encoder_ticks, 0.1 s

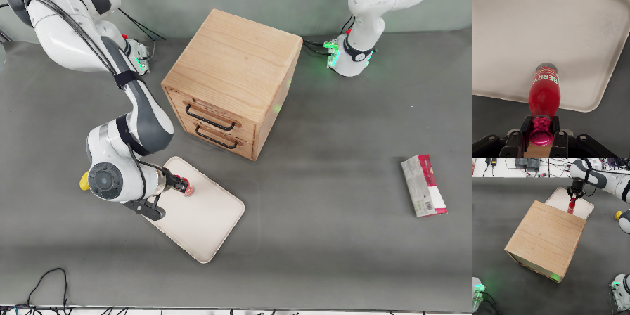R joints 29 40 -7 -75 16 102 44, 605 322 177, -25 11 -96, -42 -91 1, 29. Camera 813 540 939, -34 -2 -94, 2 100 -3
2376,2502,1965,1199,2227,3210,2553,29

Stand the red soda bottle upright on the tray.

2376,2501,1965,1201,2227,3207,2554,69
